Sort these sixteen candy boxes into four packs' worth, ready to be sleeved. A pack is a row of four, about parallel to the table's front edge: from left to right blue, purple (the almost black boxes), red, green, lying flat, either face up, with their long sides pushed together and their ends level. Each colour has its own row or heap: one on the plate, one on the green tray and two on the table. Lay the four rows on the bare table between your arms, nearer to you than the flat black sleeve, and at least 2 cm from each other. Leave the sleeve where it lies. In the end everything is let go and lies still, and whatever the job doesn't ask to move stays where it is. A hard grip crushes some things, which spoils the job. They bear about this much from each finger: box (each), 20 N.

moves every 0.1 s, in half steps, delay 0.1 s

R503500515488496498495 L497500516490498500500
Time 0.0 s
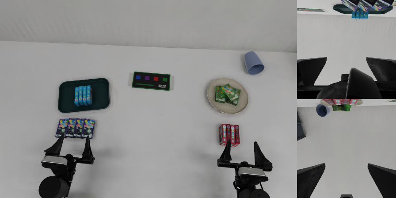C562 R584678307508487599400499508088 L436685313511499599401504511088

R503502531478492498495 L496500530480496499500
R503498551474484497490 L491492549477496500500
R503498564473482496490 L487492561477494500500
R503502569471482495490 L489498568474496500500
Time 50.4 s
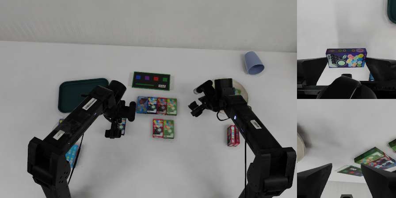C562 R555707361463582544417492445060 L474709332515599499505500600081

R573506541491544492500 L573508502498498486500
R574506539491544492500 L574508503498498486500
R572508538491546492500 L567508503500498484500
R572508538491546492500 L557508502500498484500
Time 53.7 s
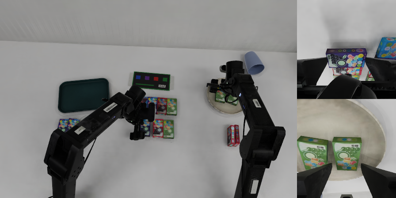C562 R589716379509591540402500521060 L498717333537593498504501600081

R499512504 L521512499
R499506502503500500495 L524506499
R499504502502500501495 L524500502
R497498503502500501490 L520500501
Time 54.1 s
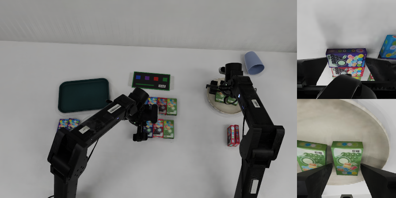C562 R589718379509591541402500521056 L502719332537593498504501600081

R499496502502500501490 L514500501
R499496502503498500490 L506500502502498501514
R499498502503498500490 L503500503502498501507
R499490502502500501491 L500500503502500501505
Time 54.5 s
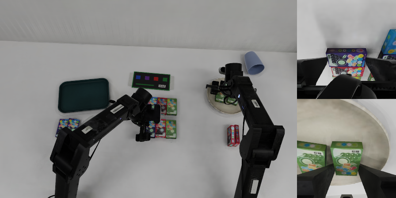C562 R589718380509591541402500521045 L503719332537593498504501600086

R499486502500500500495
R498470499500500500495 L500494503
R499460494500498500495 L500488503
R480466474500498500505 L499474502
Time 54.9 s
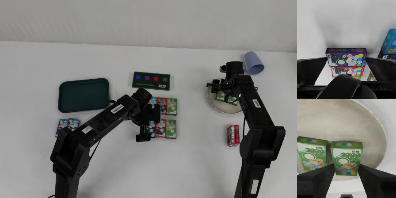C562 R589714380509591541402500521045 L503718332537593498504501600087

R461474456 L498462499
R445484448500496500500 L473460489504500511500
R443488449 L449464477506500518500
R449490451503496500500 L431474470507500526500
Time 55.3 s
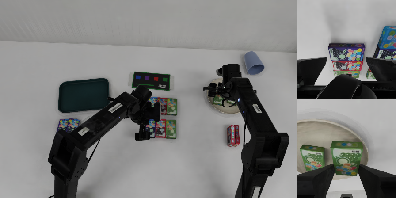C562 R580710370507591540402500519045 L500712331534594500503499600087

R452490451 L425482468506500531500
R449490451503496500500 L424486470506500531500
R449490451 L426484471506502531500
R451492450503496500500 L425486468506502531500
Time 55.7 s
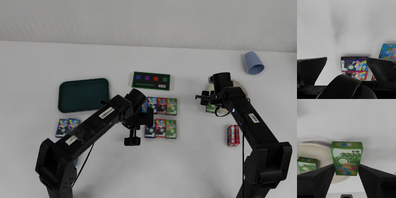C562 R571709360506591541401500516045 L487709325516599503503497600087

R451494450 L425486468508500532500
R451494450503498500500 L424486467508500532500
R449496449 L424486470508500532500
R452496448503498500500 L424486470506502531500
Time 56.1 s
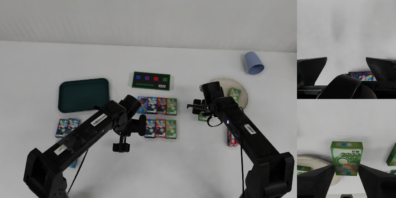C562 R561709349505591541401500513045 L474707319498600507503493600087

R452496448 L425486468506502531500
R452496448503498500500 L424488467506500531500
R452498448502498501500 L423488468506500531500
R452498448502498501500 L423488468508500532500
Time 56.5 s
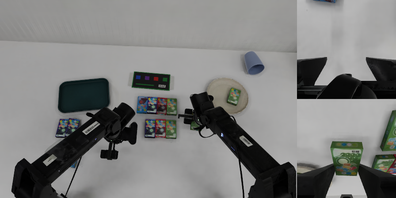C562 R551709339504591541401499511045 L461706313480598510505491599087

R453500447503498500500 L423488468508500532500
R453500447 L423488468508500532500
R453500447501498498500 L424490470506500531500
R456502446 L424490470506500531500
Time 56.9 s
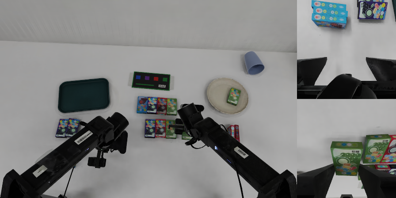C562 R541710329502591542400499508045 L448705307464592513507488599087

R456502444500498500500 L423490468506500533500
R457504445 L429490471506500533500
R457504448501500498500 L438492475508500532500
R476502466 L460492486506500521500
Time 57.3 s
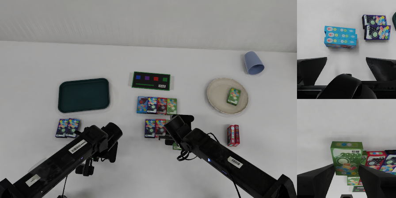C562 R531711318501591541400499505045 L436705301447583516509487599087

R481502472 L469490491506500518500
R484504472501500498500 L473492491506500518500
R481504469 L472492490505500519500
R486504476 L475492493505500517500
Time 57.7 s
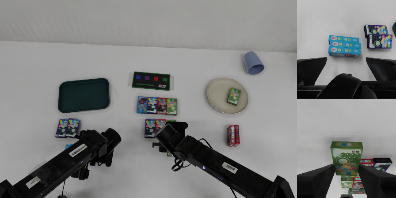C562 R526712313500591541400498504045 L431705300440578517509485598087

R488502483 L479492494503502515500
R493504484 L484492495502502514500
R496504486 L485492496503502513500
R496504486501498496500 L484492495503502513500
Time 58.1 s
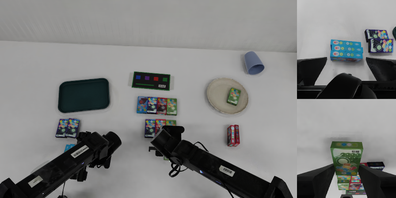C562 R523712310500591541400498504045 L430705299436574518510485598087

R497506487 L484492495503502513500
R496506486 L484492497501500511500
R498504490 L487492497502500510500
R501502496 L488492498501502508500
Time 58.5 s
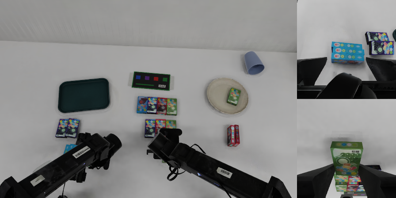C562 R521713308500591541400498503045 L428705298433572519510484598087

R506500499 L491492498501502506500
R506500499 L491492498501502506500
R506500499 L491492498501502506500
R506500499 L493492499501502506500
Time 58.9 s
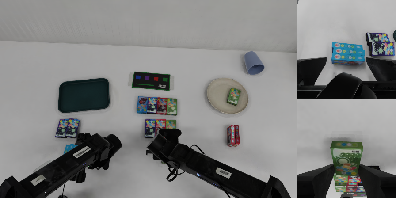C562 R522713308500591541400499504045 L428705298432571519511484598087

R504500498 L494492501
L497494500
hold
hold
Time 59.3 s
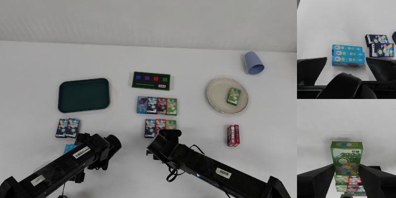C562 R522713308501591542400500504045 L427704298431570519512485598087

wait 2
R502510501 L497512503
R500522500 L497522507
R499526502 L497520516
R497526503 L502512522
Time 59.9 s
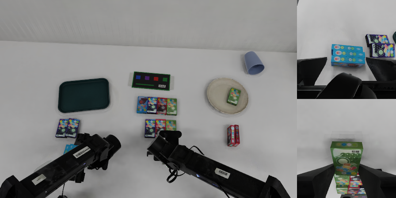C562 R523716307502591541400500504045 L427707299431570519511484598087

R496518505 L502510517
R496514505 L503512513
R496508505502500501514 L502522507493502499500
R499504504500500500513 L500530503489500501500
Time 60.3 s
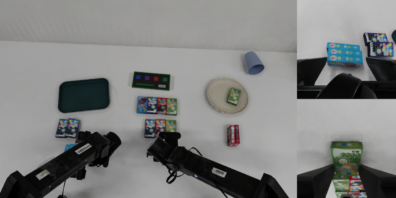C562 R522719307501591542400500504049 L427708302431570519511485598087

R500502503500500500509 L500538500483500502500
L501542496479500501500
R500496503 L501534496480500499500
R500490503 L499524494483500499500
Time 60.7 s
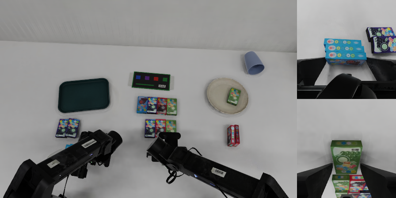C562 R522719308501591542400500504057 L427714302429570512512495599087

R500474503 L501514496490500500495
R499460502 L503508497494500498495
R522462505494492495531 L503506500497500497490
R546470506487484487531 L503506500497500497490
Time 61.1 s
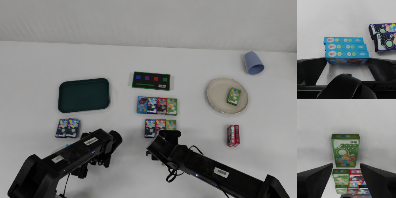C562 R523713308502591541400501503070 L426716301429570509512499599081

R559480506482476481518 L506500499497500497491
R556482507478472480500 L508494499497500497495
R556486507478470480500 L516482493496500486495
R557486505476470478500 L522472489497498475495
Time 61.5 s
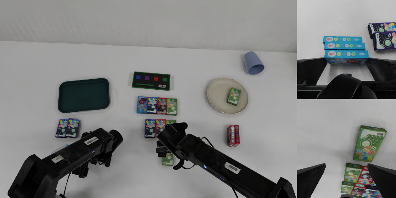C562 R535709311509594532401513489087 L428714301431572509512499599081

R557490502476468478500 L540474504495498468505
R556490504475468480500 L552482519494500467500
R557492505475470480500 L561490529493500464500
R557492505475470480500 L563494530491500460500
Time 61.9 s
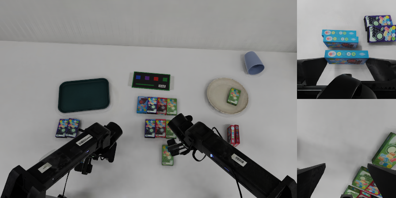C562 R546707313518596521408524470087 L437709305448585508510497599081

R557492505475470480500 L565498531493500458500
R559492506476470478500 L566500533494500457500
R561492508476470478500 L569502532495500455500
R562494506476470478500 L571504537495500455500
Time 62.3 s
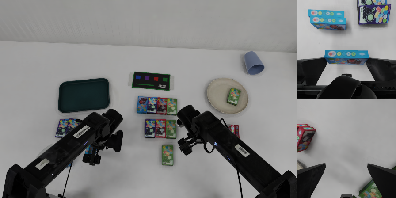C562 R557705315528595511418530451087 L448708311472596505509497600081

R561494508476470478500 L572504538495500455500
R561494508476470478500 L572504538496500453500
R562496509475470480500 L574502536496500453500
R562496509475472480500 L574502539496500453500
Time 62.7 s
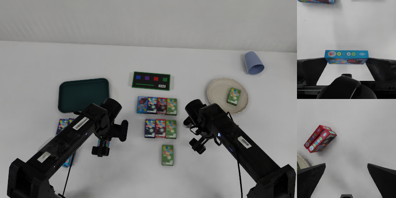C562 R569704318540592505433533433087 L460709318498600502507498600081

R561496508477472481500 L574504539496500453500
R559498506477472481500 L575504540498500452500
R553500507476472478500 L575504540498500452500
R543500507477472481500 L573504541498500455500
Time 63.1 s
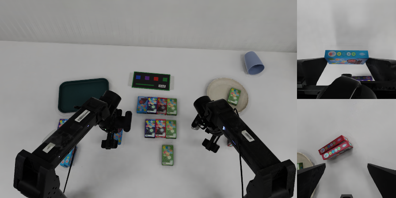C562 R581704320552585501450531419087 L472710324525597499505500600081

R526500503483482489500 L551502529500500469500
R520500501483484489500 L545502524500500469500
R517504501482482488500 L544500522499500466500
R517504498483482489500 L541502523501500467500
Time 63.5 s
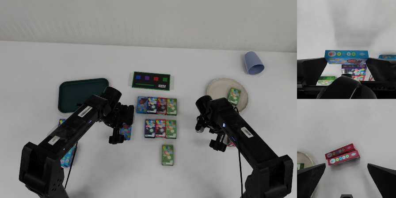C562 R585704321560580500463528411087 L480711329542591498505500600081

R515502497484484487500 L535504518500500469500
R513504497486486489500 L530504514498500470500
R510504498485486490500 L526504513497500472500
R507504498486488492500 L524502509497500475500
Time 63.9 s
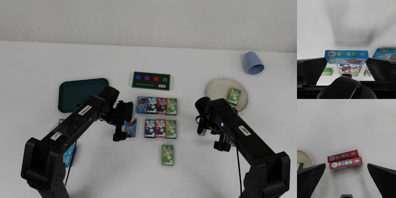C562 R588704321566575500474524406087 L485712331556583498504499600081

R507504498486488492500 L522504508499500476500
R505506497486486492500 L521504509499500473500
R505506497485486490500 L522504510499500473500
R503506497488490496500 L517502508498500480500
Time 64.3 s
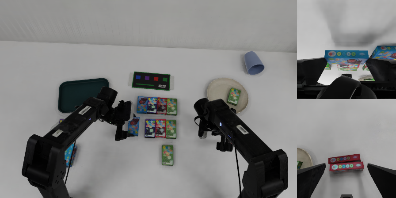C562 R590704322571570501483519403087 L487713332566575498504500600081

R500504497493496499500 L512498504500500487500
R498504496 L506498502499500492500
R498504496 L506498502499500494500
R498502496 L506498502
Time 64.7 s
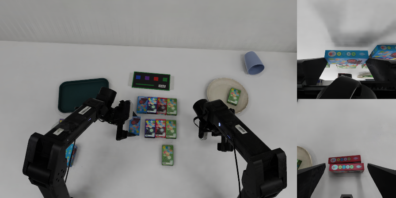C562 R590704322572570501485518403087 L488713333568573498504500600081

R498504496 L506498502
R498502496 L504498501
R498502496
R498502496
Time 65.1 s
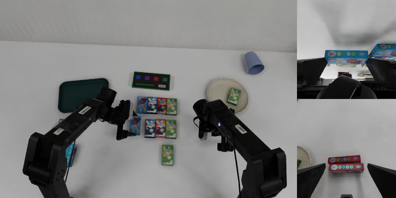C562 R590704321572570501485516403087 L489713333570572497504500600081

hold
hold
hold
R502512501 L500512500
R503524505 L502524501
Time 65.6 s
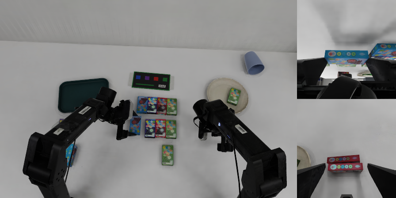C562 R590705321571570500485516402087 L489713333570572497504500600081

R506520515 L504528501
R506510521 L506524502
R503506518 L514516501
R503508513498500499500 L521512499
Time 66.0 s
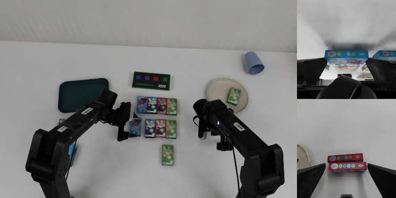C562 R590708323571570500485515402087 L490718333570571497504501600081

R502518507494500501500 L524508499
R503526503492500501500 L523506500
R502532501486502502500 L516504503
R502536501482502503500 L510502503
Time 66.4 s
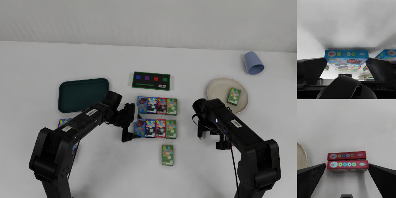C562 R590712324571570495485509402087 L494719332571571496504501600081

R501528498483500505500 L505500504502500501514
R501516496487500503500 L502500504503500503507
R503506497492500501495 L502500504503500503505
R503502497496500499495 L501498506
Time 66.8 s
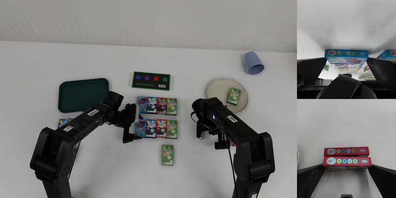C562 R590716324570571489484501401086 L495719332570571496504501600087

R501500498498500499490 L501494506
R503500500500500500490 L499490504
R500496500500500500492 L500476500
R496490499500500500495 L498460499
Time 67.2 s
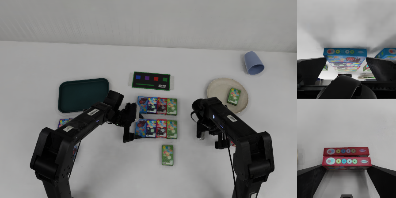C562 R590716324570571489484500401081 L495718333570571497504501600087

R486478499500500513495 L473460499502500507500
R477470500503498525505 L447472496503500513500
R457470493503498531500 L427484495502500520500
R440478485503498531500 L425488494504500521500
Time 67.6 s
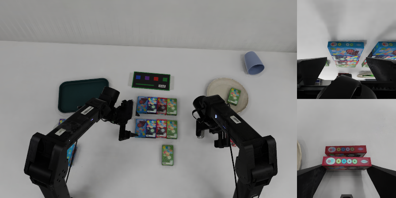C562 R586712324561579491485500401081 L487712333566575498503501600087

R427488479501496534500 L427490492505502522500
R424490480503498538500 L425492494505502522500
R425492481504498539500 L424492493505502522500
R423494481504498539500 L424492493505502522500
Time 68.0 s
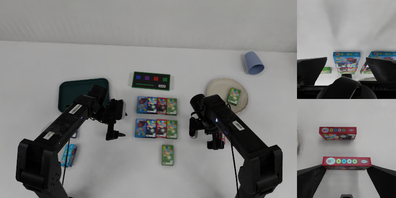C562 R573710320541591493487498401081 L474710332556583501502498600087

R421496483504498539500 L427492492504502524500
R421498483506498541500 L427494492504502524500
R420498484506498541500 L425494491505502522500
R419498486506498541500 L422496491504504521500
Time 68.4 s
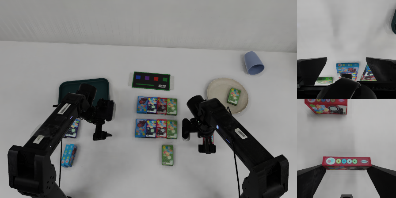C562 R559709316519598495490497401081 L460709332544590503503495600087

R419498486505498542500 L424500490502504522500
R419498486506500543500 L425500488501502524500
R418496487507500542500 L426498489502502522500
R415496488507500542500 L425500488502502522500
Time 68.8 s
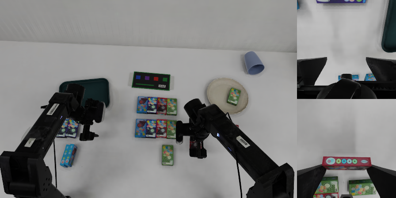C562 R545710312494600497492496400081 L446709331532595505504493600087

R415498488506500543500 L425504488502502522500
R416498489506500543500 L425504488502502522500
R415496491508498545500 L433504487502504522500
R415494491508498545500 L442506489502504522500
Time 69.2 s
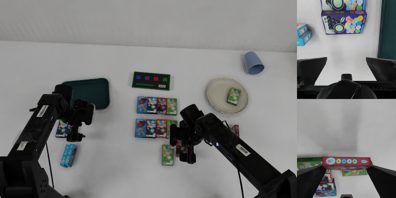C562 R531711309471596498494496400081 L433710330519598508504491600087

R412494491508498545500 L453506491502502522500
R417494492506500543500 L459504493502502522500
R442492499506500531500 L474500494502502514500
R450490501506500528500 L481502495501500511500
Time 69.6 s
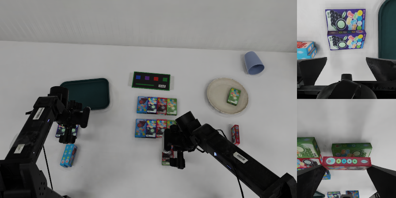C562 R518712306451587499496497400081 L426711330507599510506490599087

R450492498507500526500 L484502495501500511500
R450492495506500528500 L484500495502500514500
R456490500506500525500 L488500496501502511500
R463488504505500522500 L491500495500502510500
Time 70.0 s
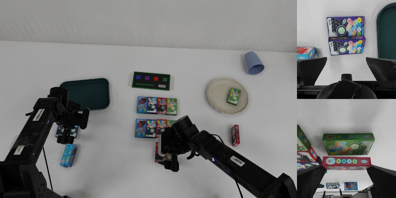C562 R511713304440580501496498400081 L424711330501599511507489599087

R469490503505500519500 L492500494501502508500
R473492501505500517500 L492500494499500507500
R474492500503498515500 L494500495499500507500
R474490500503498515500 L494502495501500506500
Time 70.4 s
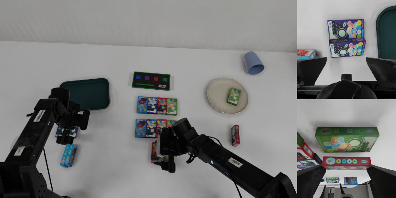C562 R508713304435576501496498400081 L423711330498599511508489599087

R474492500503498515500 L494502495501500506500
R479494501504500514500 L494500495
R485492503504500511500 L495498496
R488488506502500507500 L498498496
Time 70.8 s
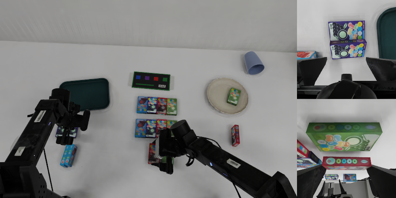C562 R506714303431573502496499400081 L422712329496599511508489599087

R491488505503500505500 L498498496
R491488505503500505500 L498498496
R492490504503500505500 L498498496
R495492503
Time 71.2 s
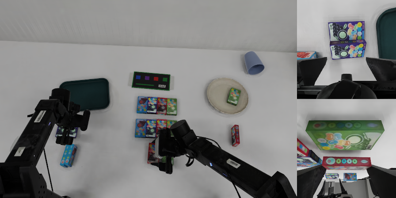C562 R505713304430572502496499400081 L422711329495599512508489599087

R496494502
R497496500
hold
hold
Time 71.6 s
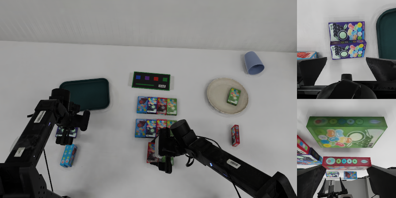C562 R504712304430571503496500400081 L422711329495599512508489599087

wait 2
R500510500 L495514503
R500522500 L488526506500500503500
R504528501 L489522517
R506528502 L493510525
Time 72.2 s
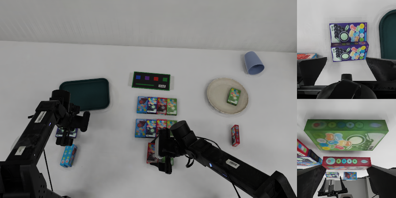C562 R505715303429571503496500400081 L421715329494599510507490599087

R513520503 L495506522498500499500
R520516504 L494506513496498499500
R524510502 L495510506490496500500
R524504502 L494510501484494500500
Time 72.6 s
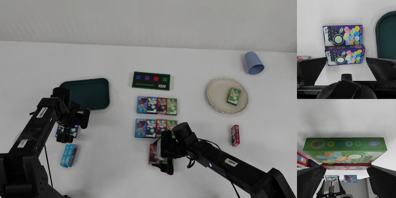C562 R508718303430571503496499400081 L420716332494599508507492599087

R517500501 L494510498486494502500
R514502498 L495506496489494501500
R508504499498498499514 L497504497493496499495
R506504499498498499508 L497502500496498499495
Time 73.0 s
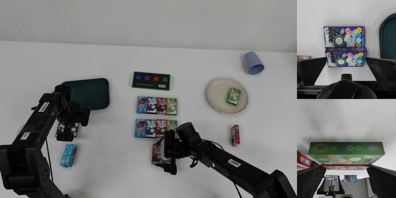C562 R510718304429570503496500400082 L419717332493600501504499600085

R503504500500498497506 L497500500498498499490
R503504500 L499500502500498500490
R504498501 L499496502500498500491
R504494501 L499490502500500500495
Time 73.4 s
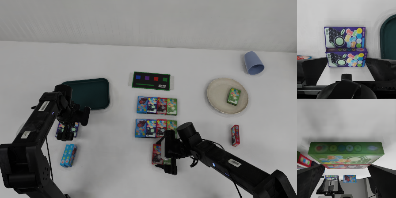C562 R510718303429571502497500400087 L419717332493600500503500600081

R502478501 L500474497500500500495
R502462501 L499460494500500500495
R525466520498514499495 L523462488500500497505
R548482533495526496495 L548474482499500494500
